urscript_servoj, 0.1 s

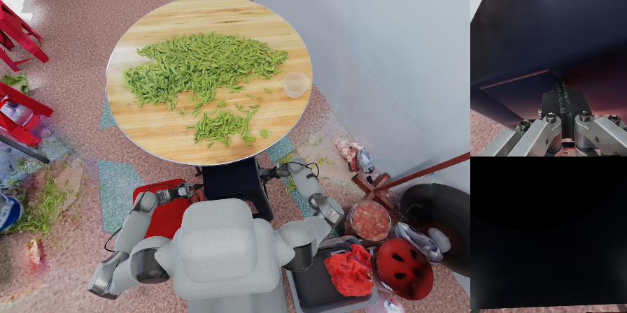R joints -40 53 -15 51 20 27 -69, 393 -128 505, 0 87 -50, 100 -1 -1, 70. L joints 75 -46 -15 -96 -6 -16 49, 353 120 616, 32 -82 -48, -94 -23 -25, 0. Camera -6 -40 1935, 36 -2 -93, -9 -100 -1
servoj([-0.6957, 0.9312, -0.2555, 0.8864, 0.3530, 0.4787, -1.1968]) # right
rq_move(77) # right
servoj([1.3153, -0.8044, -0.2654, -1.6726, -0.1119, -0.2738, 0.8492]) # left
rq_move(255) # left

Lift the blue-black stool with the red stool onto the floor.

servoj([-0.6731, 1.0159, -0.2804, 0.7854, 0.3150, 0.5123, -1.1693]) # right
rq_move(78) # right
servoj([1.2990, -0.8209, -0.2484, -1.6386, -0.0592, -0.2958, 0.8286]) # left
